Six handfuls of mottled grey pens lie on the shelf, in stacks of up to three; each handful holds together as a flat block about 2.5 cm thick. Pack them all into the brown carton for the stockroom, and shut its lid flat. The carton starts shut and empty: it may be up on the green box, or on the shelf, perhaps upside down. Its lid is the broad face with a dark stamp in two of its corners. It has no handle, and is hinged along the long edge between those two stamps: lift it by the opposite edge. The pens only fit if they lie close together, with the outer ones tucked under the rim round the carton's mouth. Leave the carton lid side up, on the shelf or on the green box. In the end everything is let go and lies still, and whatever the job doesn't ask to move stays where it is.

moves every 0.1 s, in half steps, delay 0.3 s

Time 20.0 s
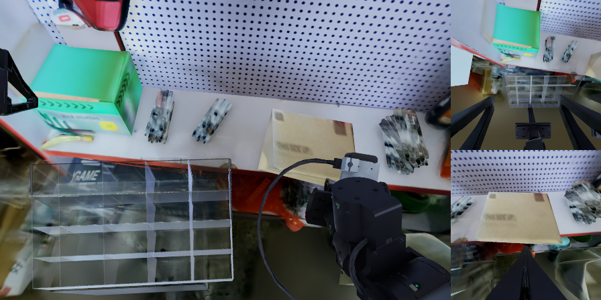C559 R547616302512557581599502484000 L423564304499589545600498505098

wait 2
R504526501500502500500
R509552504502504500500
R510560510504502499500
R509556517508502499500
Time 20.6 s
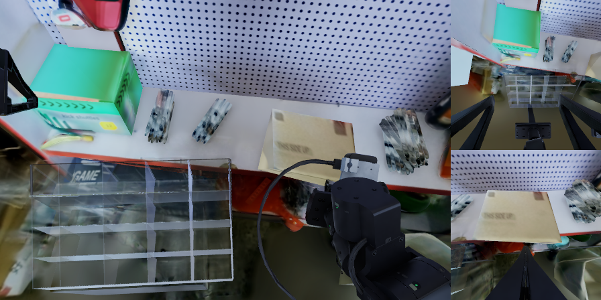C559 R547617302512558580599501484000 L423564304499589545600498505098

R506518533516500501500
R500494545523498504500
R501482547525496503500
R501480547527494503500
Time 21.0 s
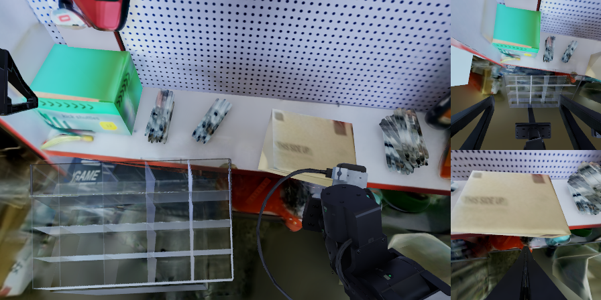C559 R549628302516562577598498482000 L423564304499589545600498505098

R499484539521494502500
R499480537519494503500
R496468531517494503500
R495460527515494503500
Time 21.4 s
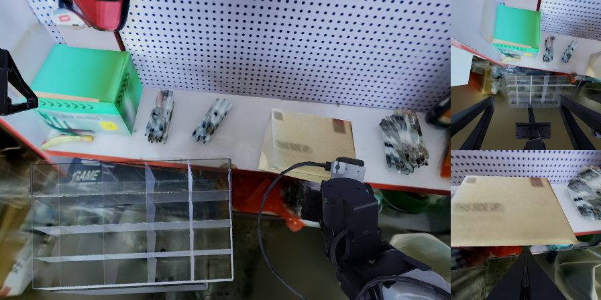C559 R551629308517558580598498480000 L423564304499589545600498505098

R495456525513494502500
R495450525513494502500
R496454523511494502500
R497460517506496501500
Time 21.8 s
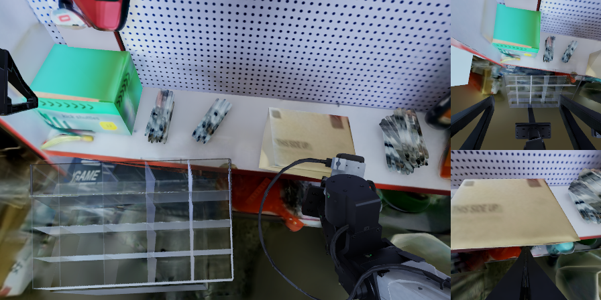C559 R551628310516556581598499481000 L423564304499589545600498505098

R497464515504496501500
R497464515504496501500
R498466513504496501500
R498468513
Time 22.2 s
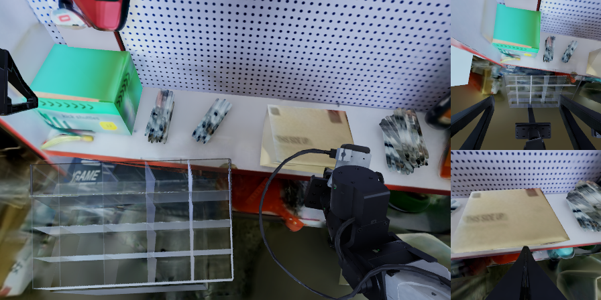C559 R551623313516553583598500481000 L423564304499589545600498505098

R498474511
R498482509
R497488507504496499500
R497490505504496499500
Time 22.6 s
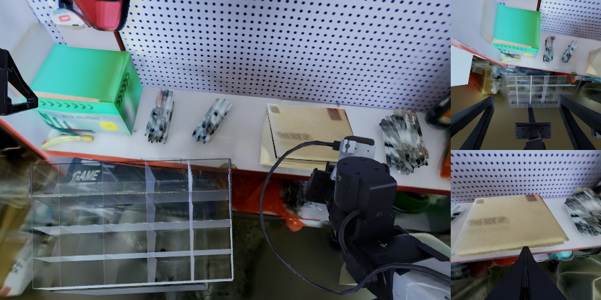C559 R551619314516553583598501481000 L423564304499589545600498505098

R497490505504496499500
R497490505504496499500
R497490505
R497490505
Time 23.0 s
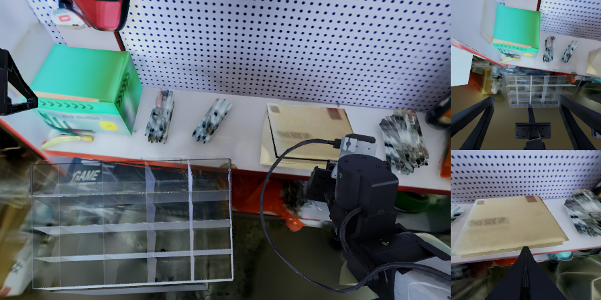C559 R551618314516553583598500481000 L423564304499589545600498505098

R497492505
R497494505
R497494505
R499496504
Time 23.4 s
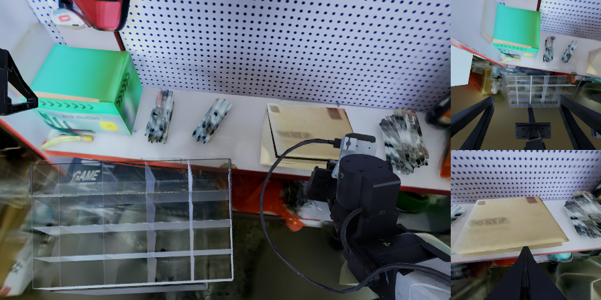C559 R551618314515553584598500483000 L423564304499589545600498505098

R499496504
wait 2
R500500488502490502500
R500502476502482502500
R499516472500482500500
R496550468491484498500
R495568483483488495500
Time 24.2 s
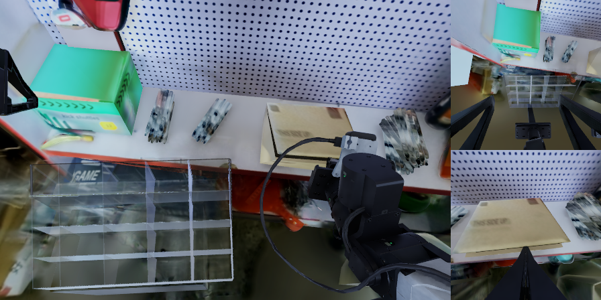C559 R551615315512550586599501485000 L423564304499589545600498505098

R500560498483494497500
R503536514491496498500
R502518522
R502490530
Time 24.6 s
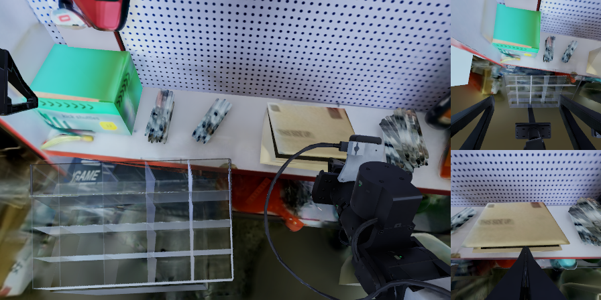C559 R551616314506549587600502491000 L423564304499589545600498505098

R498472535
R497436539506500499500
R496410542506502499500
R495404552504502497500
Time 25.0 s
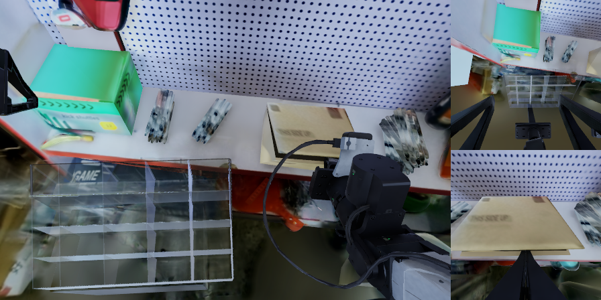C559 R551619318505551586600501493000 L423564304499589545600498505098

R499412557499502496500
R503440573493504495500
R506462584489504494500
R504486599489502496500
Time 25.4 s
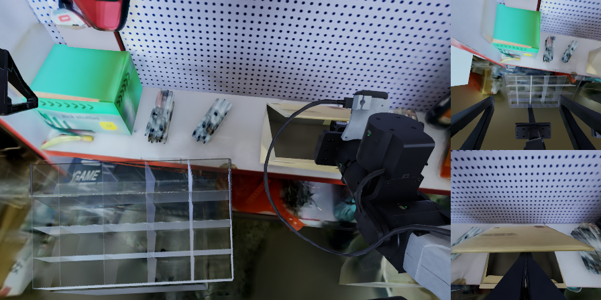C559 R550599329505540591600503493000 L423564304499589545600498505098

R506496609493502495500
R507512600495502497500
R503516593
R503518569500500498500
